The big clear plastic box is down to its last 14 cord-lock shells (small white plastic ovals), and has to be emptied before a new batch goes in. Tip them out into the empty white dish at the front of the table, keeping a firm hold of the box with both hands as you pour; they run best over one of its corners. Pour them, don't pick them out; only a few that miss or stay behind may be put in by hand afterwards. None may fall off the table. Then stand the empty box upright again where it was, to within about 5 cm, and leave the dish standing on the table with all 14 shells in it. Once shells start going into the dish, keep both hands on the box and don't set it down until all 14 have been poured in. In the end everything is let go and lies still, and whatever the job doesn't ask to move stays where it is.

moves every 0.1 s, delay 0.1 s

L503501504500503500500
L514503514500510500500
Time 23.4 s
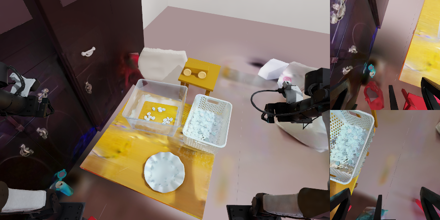C549 R610624350500588548600499501098 L386626354501589546600500499098

L530507529501522500500
L551510545503535500500
L572512557506546498500
L592514561509555497500
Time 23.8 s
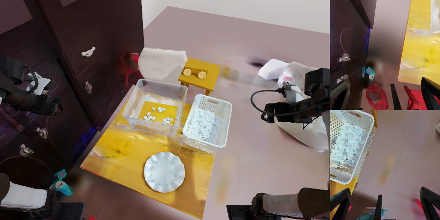C549 R610624350500588548600499501098 L396631362510591541597500477098

L611518557512562495500
L626523547514566493500
L635527532516568491500
L638529515516567489500
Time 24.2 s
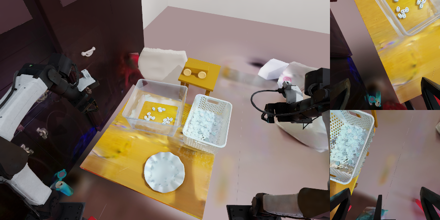C549 R610624350500588548600499501098 L429642379535589529566499425098

L633530500516563487500
L622528488516558485500
L605524480514550485500
L582517479512540485500
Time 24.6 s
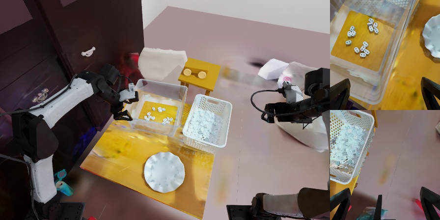C549 R610624350500588548600499501098 L470657379554584508508504400098

L556507486509528487500
L532497494506517490500
L516492501504509492500
L509491502502505494500
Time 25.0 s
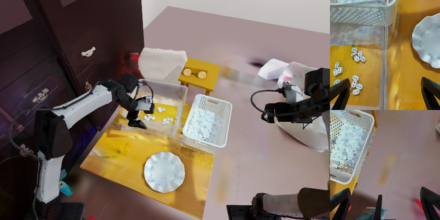C549 R610624350500588548600499501098 L487662374561579498481512402098

L507494500500503495500
L506495500500503495500
L506495500500502495500
L505496500500502496500
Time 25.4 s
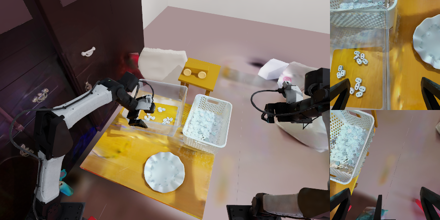C549 R610624350500588548600499501098 L488661375563578498480514403098

L503498501
hold
hold
L499502501
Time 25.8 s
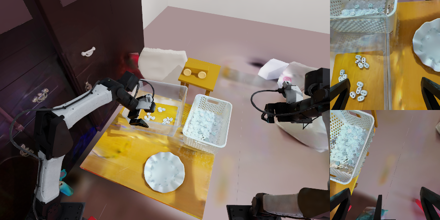C549 R610624350500588548600499501098 L489659375565576497478515404098

L499502501
hold
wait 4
L502510501500500501481
L504520502500500501481
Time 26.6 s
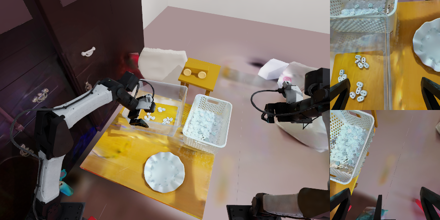C549 R610624350500588548600499501098 L489660375565576497478515403094

L506531502500500501489
L506540499
L506537498
L505529499
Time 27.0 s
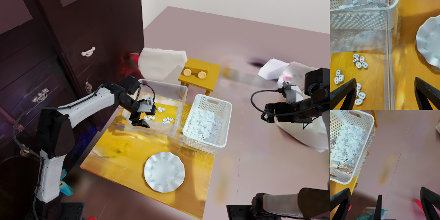C549 R610624350500588548600499501098 L490667376565576497478515403080

L505516500
L504509498
L503506496500499501460
L501507495499499501460
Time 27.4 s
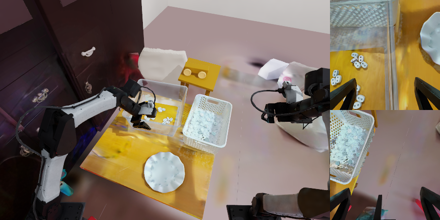C549 R610624350500588548600499501098 L491671377566575498479516404071

L501508494498499502460
L501507493498499502460
L501504494499500502466
L500503497499500502489
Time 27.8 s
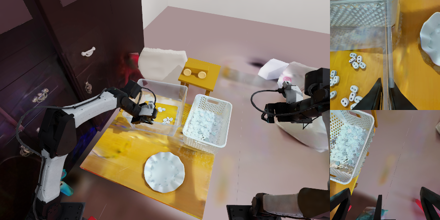C549 R610624350500588548600499501098 L491672376566575497479515403007

L498502498
L498502498
L498502498
R492497501502497499467 L498495498501500501498
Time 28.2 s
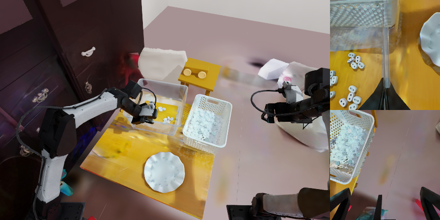C549 R610624350500588548600499501098 L492672376566575497479515403002

R485494501503495498467 L497487499502500500498
R473489502506490497481 L496477499505501499498
R466484501508488495500 L496466498507501498498
R462480501510487495500 L494456497511501498498
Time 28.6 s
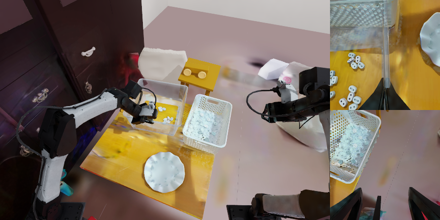C549 R604623351498587550600497509065 L492672376566575498479515403002

R461479501510487494500 L493446496514502498498
R468481502509490495500 L494443498516502496498
R469480504510491495500 L496439500519503495498
R468478504511490495500 L499435503523503493498
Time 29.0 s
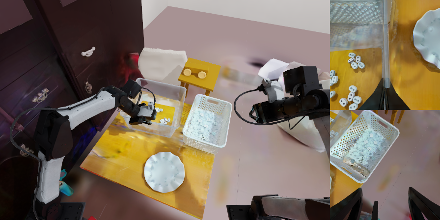C549 R591619351493583555597492525065 L489669373561579498479514403002

R468478504511490495500 L501432504525504492498
R467476504512490495500 L501431503528504493498
R466476506512490495500 L501431502530505494498
R467478506511490496500 L500436502529504494498
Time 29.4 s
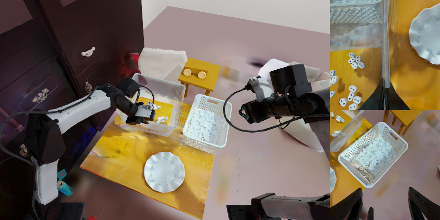C549 R578614351488578561591484539065 L486662369557582504477520405002

R466480509511490495500 L499439501530504495498
R465482510511489495500 L499441501530503496498
R466482510511489495500 L500442502531503496498
R465480511511489495500 L501441501532503496498
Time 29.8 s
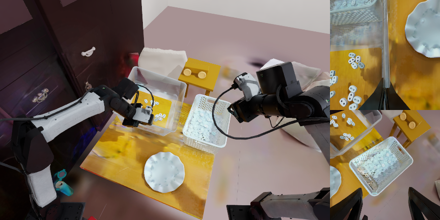C549 R565609351481573566583476550065 L484657363551585513473530408002

R463479511512488494500 L500441500534503496498
R464480510511488495500 L501442502533503496498
R463482511511488494500 L502444502535502496498
R462481511512487494500 L503445502536502496498
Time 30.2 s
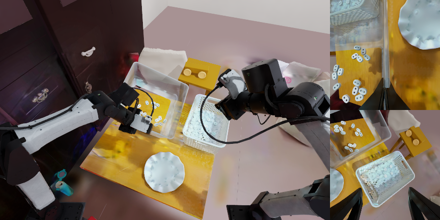C549 R553604353474568569574468559065 L481654356544587522466539415002

R463481511512487495500 L502448502535501495498
R461482512512487495500 L503450501535501496498
R460482513512486495500 L504452501535500496498
R463483512511487495500 L505453504534500495498
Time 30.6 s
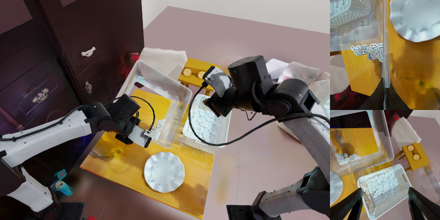C549 R540600354467563571563458566065 L479653347536587534456548424002

R463486514511487495500 L504457499534500496498
R465488514510488495500 L503460499533499496498
R469489512509489496500 L503460501531498495498
R475492511508491498500 L504459504529497493498
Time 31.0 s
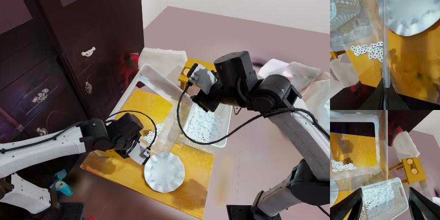C549 R529598358461559571551449569065 L478656337529585545444553436002

R481494508506493499500 L504457509527495491498
R485494507505494500500 L504456511525494490498
R485497506504494500500 L505456512523494489498
R487497505503495500500 L506456514520494487498
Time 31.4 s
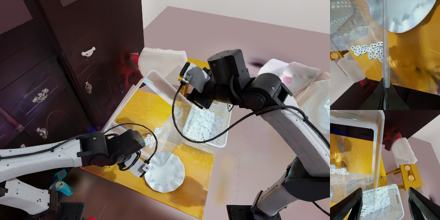C549 R525597360459556572546444569065 L476657332524581553436555446002

R489497504503496501500 L505457515519493487498
R491498504503497501500 L505457514518493486498
R491498504503497501500 L505457513518493486498
R492500505502497501500 L505458511518493487498
